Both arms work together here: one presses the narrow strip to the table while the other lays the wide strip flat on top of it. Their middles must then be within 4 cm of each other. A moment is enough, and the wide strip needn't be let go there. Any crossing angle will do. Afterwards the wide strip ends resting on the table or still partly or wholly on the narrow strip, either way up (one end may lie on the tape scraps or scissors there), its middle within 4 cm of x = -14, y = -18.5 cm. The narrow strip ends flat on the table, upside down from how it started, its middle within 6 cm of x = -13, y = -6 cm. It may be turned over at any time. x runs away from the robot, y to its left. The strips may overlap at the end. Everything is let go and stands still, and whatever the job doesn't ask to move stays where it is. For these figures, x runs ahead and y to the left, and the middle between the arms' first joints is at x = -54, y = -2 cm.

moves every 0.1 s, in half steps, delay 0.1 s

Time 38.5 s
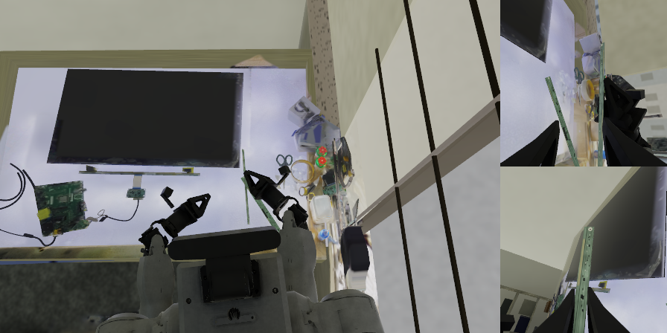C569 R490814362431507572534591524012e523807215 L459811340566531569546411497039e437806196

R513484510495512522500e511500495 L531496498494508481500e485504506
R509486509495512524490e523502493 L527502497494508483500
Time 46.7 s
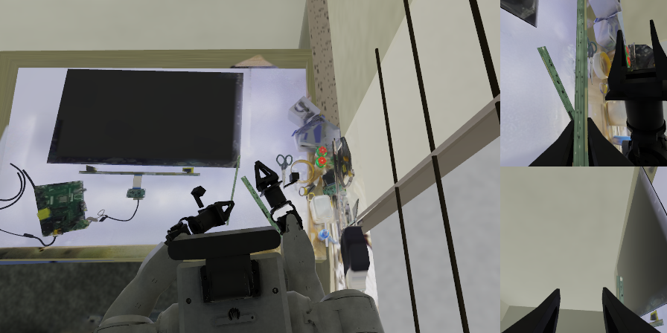C569 R499810369454488588487599507039e539809213 L478822336562552559567426494012e387800212

L487526490507500539500e502502500
L489524495509500539500e508504503
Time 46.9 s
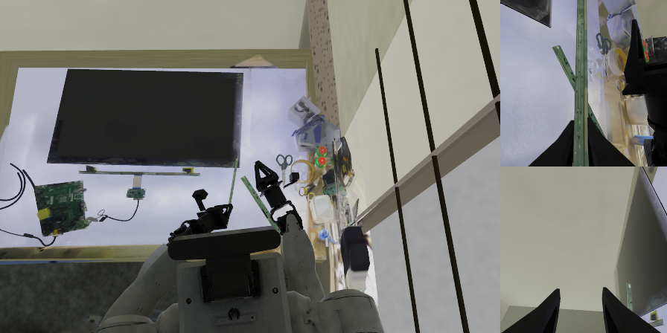C569 R499810369454488588487599507039e539809213 L476825335553559561577437493012e386800212

L493526495509500539500
L497528492508500537500
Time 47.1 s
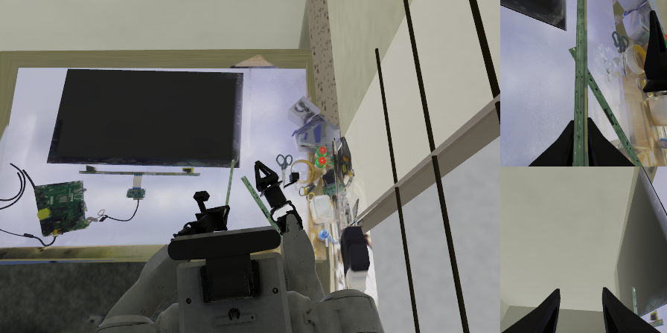C569 R499810369454488588487599507039e539809213 L474829334544564563586450491012e387800212

L495528495508500537500
L494530499507500539500
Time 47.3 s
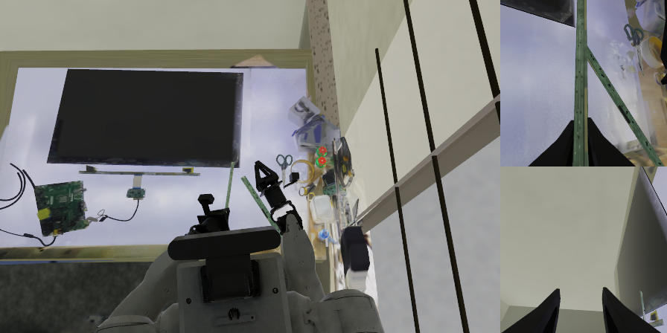C569 R499810369454488588487599507039e539809213 L474831334537567565591459491012e387800213

L498530500506500535500
L500526502507500529500e537516496
